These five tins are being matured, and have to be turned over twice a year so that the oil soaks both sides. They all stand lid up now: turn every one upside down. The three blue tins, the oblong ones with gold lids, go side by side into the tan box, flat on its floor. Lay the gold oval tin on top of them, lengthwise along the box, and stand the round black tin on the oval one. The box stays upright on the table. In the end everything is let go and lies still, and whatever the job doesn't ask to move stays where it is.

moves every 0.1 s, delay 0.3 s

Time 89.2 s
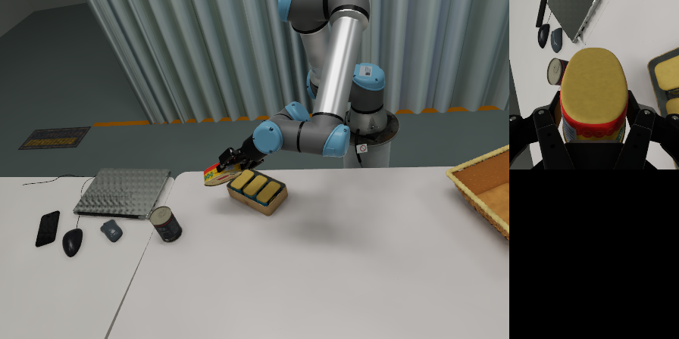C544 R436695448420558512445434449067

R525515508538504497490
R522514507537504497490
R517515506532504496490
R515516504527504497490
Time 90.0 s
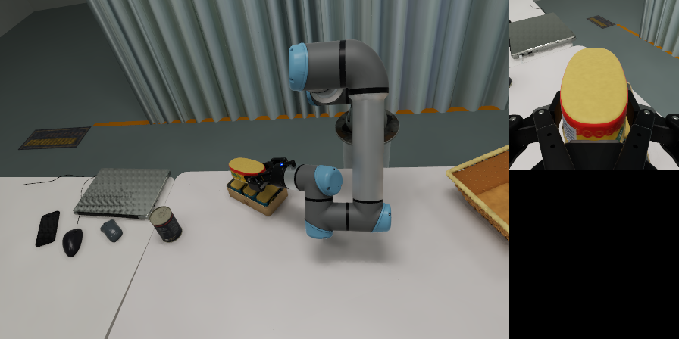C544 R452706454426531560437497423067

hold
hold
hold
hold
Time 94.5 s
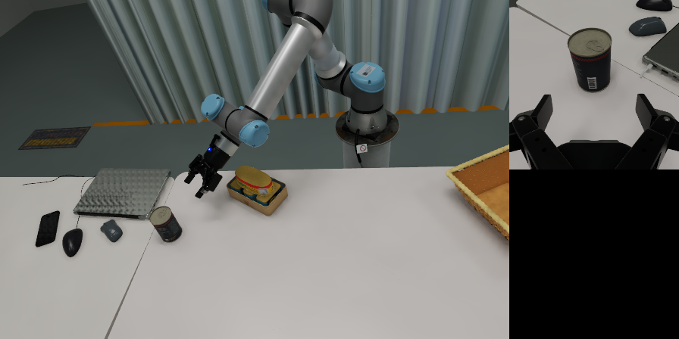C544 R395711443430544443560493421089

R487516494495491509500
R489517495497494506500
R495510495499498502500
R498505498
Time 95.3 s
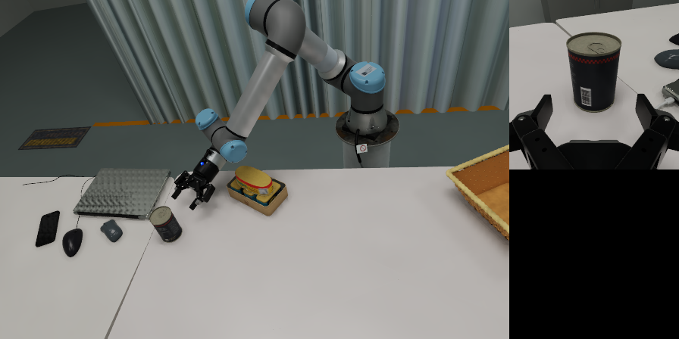C544 R386720440439525425578499437089

R486505483
R477509472
R475511468
R476510469
R480510474
R486507483
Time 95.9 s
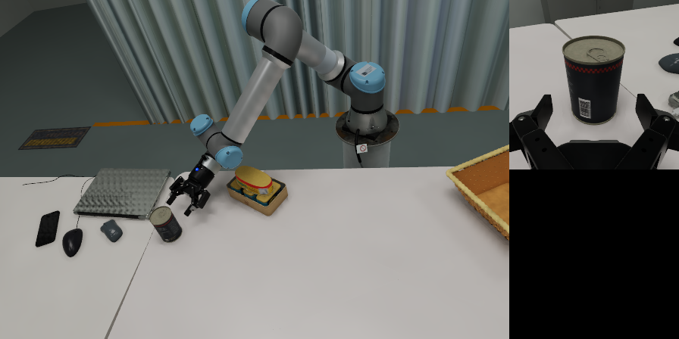C544 R380722432439525425578499437089

R489505487
R495503494500500500460
R497503497500500500460
R500502500500500500460
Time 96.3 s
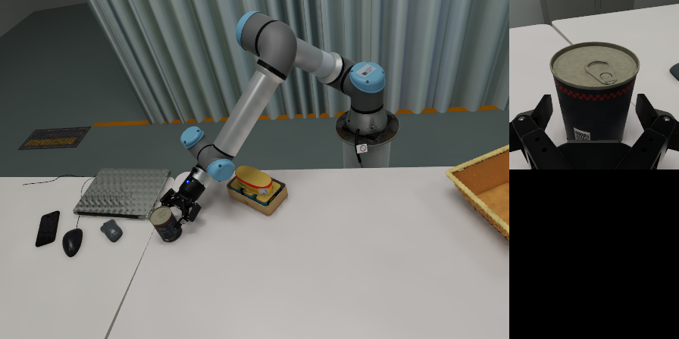C544 R374724424439525425578499437089

R500502500500500500460
R501502500500500500460
R501502500500500500460
R501502501
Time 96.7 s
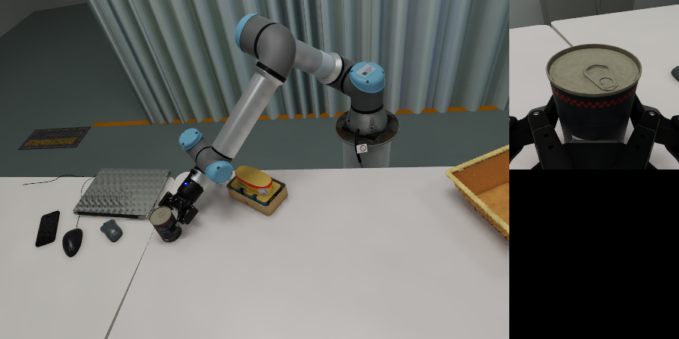C544 R373724424439524425578499437073

R501502501
R501502501
R501502500
R501502500
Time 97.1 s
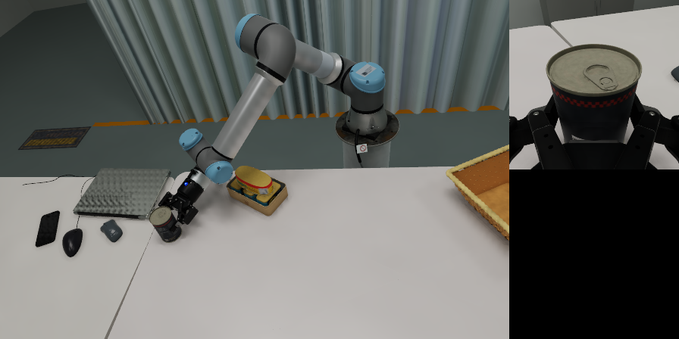C544 R373724423439524425578500437073

R501502501
R501502501
R501502500
R501502500
R501493501
R502484501
R507465503495501494490
R511451503489502490490
R520444507477503479490
R525445509469504471490
R533448513464504464490
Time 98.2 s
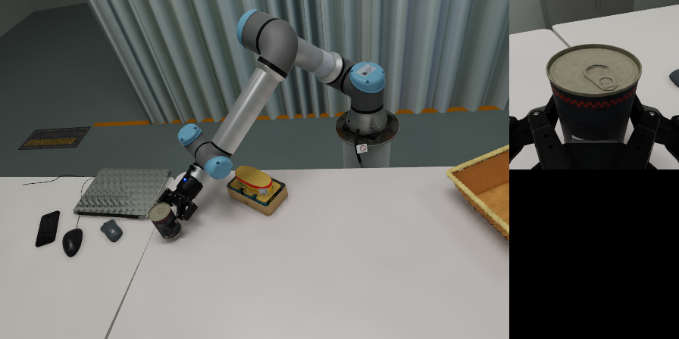C544 R375715424440524424577491436073

R537450513464503464490
R543456516465502464490
R545458517465501463490
R549464519466499462490
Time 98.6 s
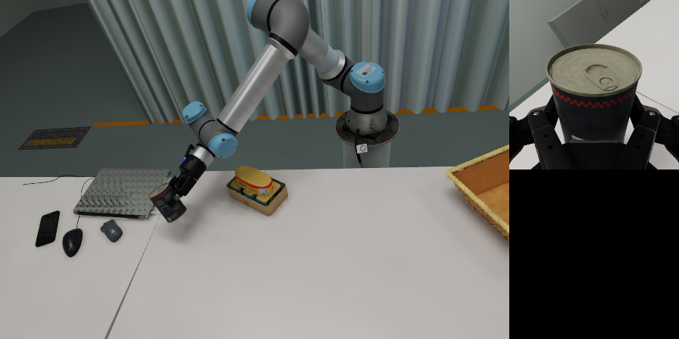C544 R386698428444516419559439447073

R550467519467498462490
R553473520468497461490
R553476520468496461490
R553482520469494460490
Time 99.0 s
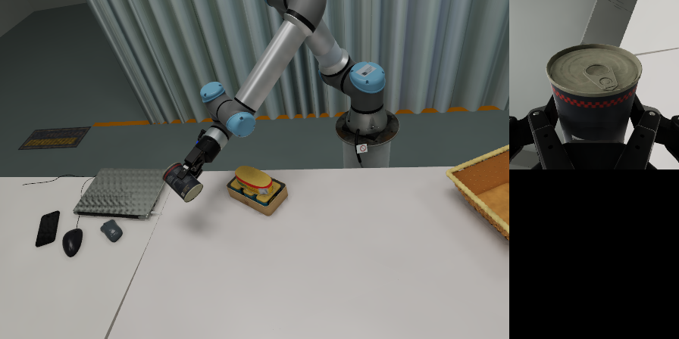C544 R403685435450506414519403482073

R552486519469493460490
R550492518471492459490
R549496518471491459490
R544502516473489459490
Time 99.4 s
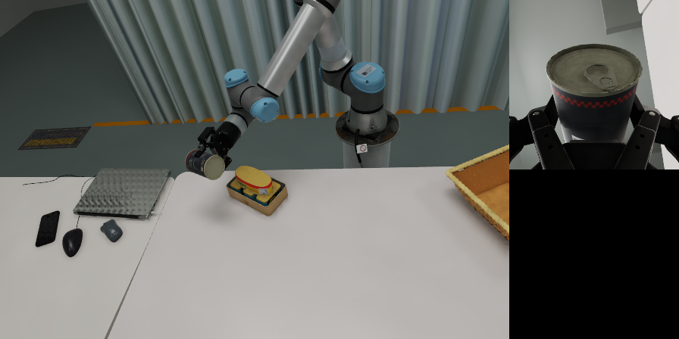C544 R423679442455496411469407520073

R541507515473488459490
R533514513475488460490
R529517511476487461490
R521523508481489468490
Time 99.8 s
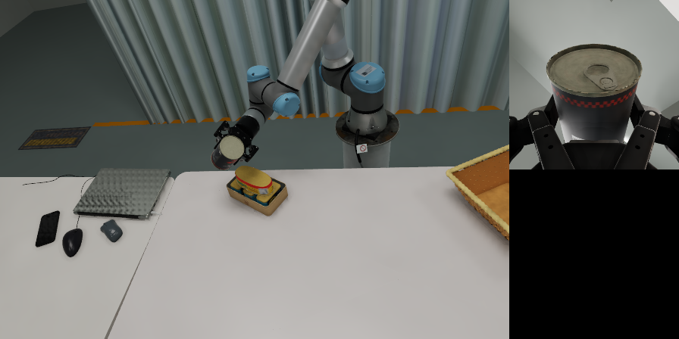C544 R439680448462486409425447539073

R517527506485490474490
R509526504492495486490
R505521501496497493490
R501510501
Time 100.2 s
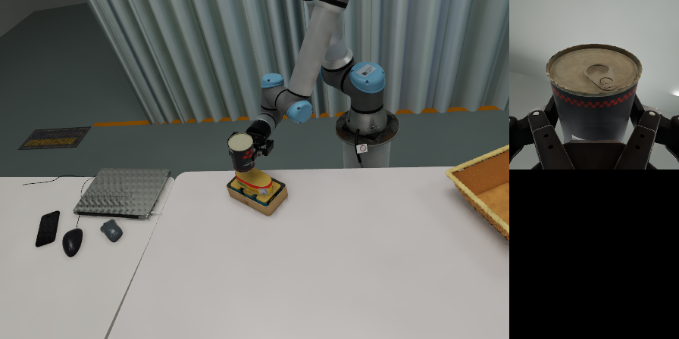C544 R448687452467478408407494535073

R500504500
hold
hold
hold
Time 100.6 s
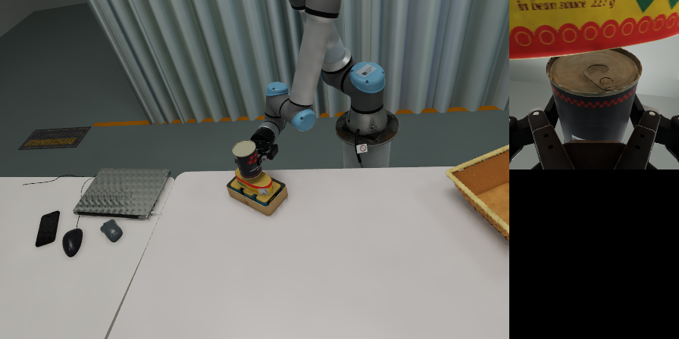C544 R449693452468477408405501533073

hold
R500504500
R500510500
R500514500
R500513500
R500510500
R500508500
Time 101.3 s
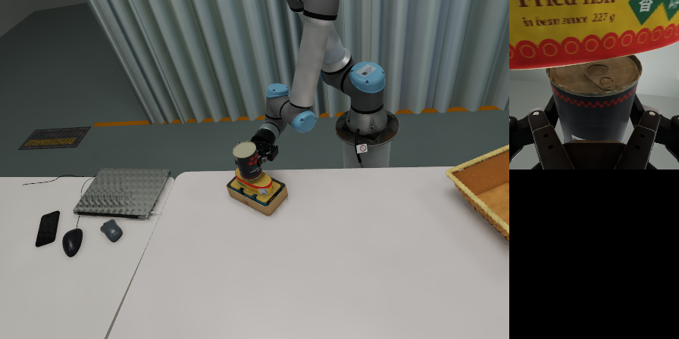C544 R449696452468477408405501533073

R500504500
hold
hold
hold
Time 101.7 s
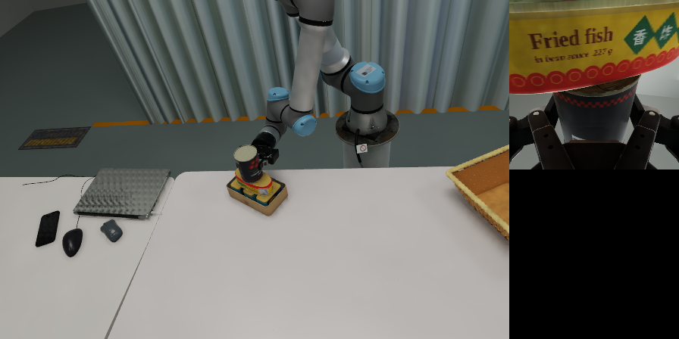C544 R449699452468477408405501533073

R500500500500500500516
R500499500500500500516
R503498510500500500516
R507496520500500500510
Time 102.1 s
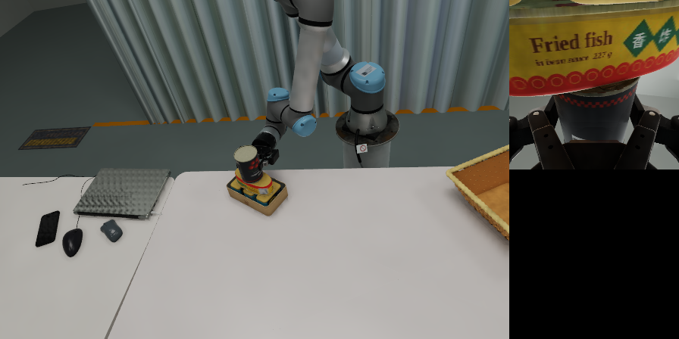C544 R449699452468477408406501533073

R514491538
R517486548
R517478550
R515474543
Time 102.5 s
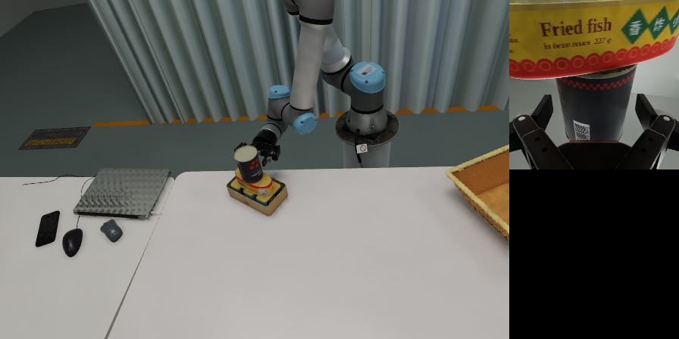C544 R451697458468477408406501533089

R511477530
R508484522
R504493510
R502497505
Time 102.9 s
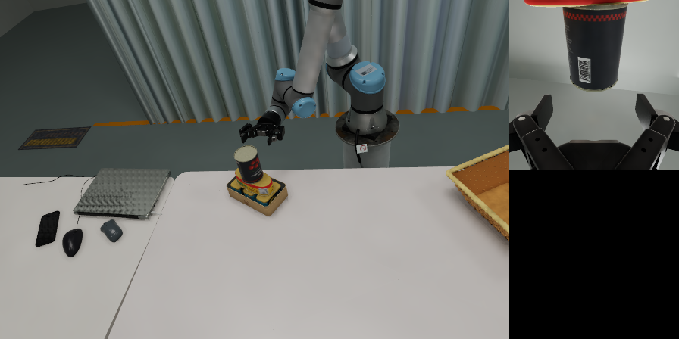C544 R457689474468476408406500533089

hold
hold
hold
hold
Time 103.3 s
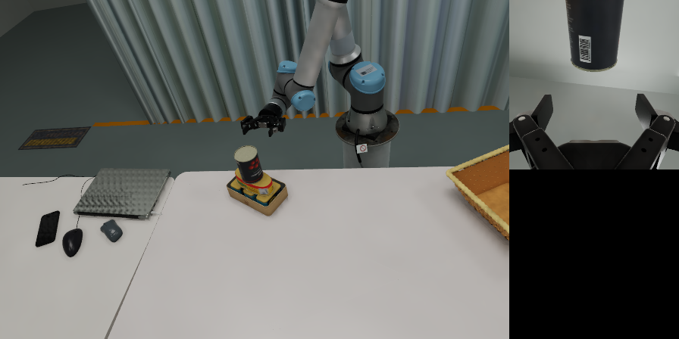C544 R458687477468476408406501533089

hold
hold
hold
hold
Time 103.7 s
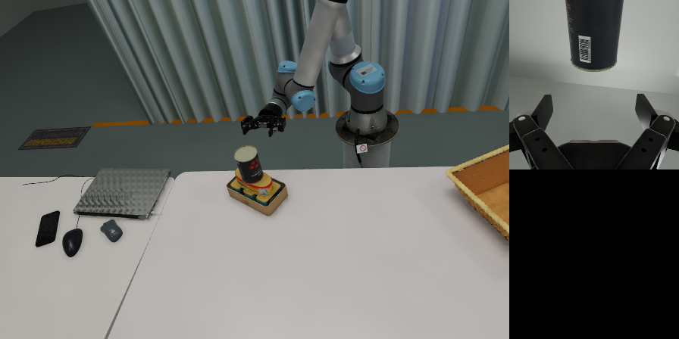C544 R458687477468476408406501533089

hold
hold
hold
hold
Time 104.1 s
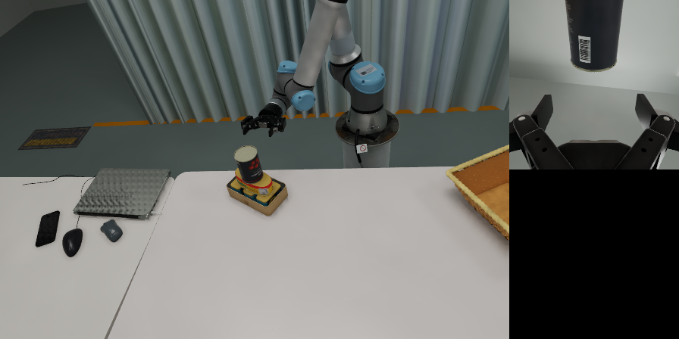C544 R458687477468476408406501533089

done
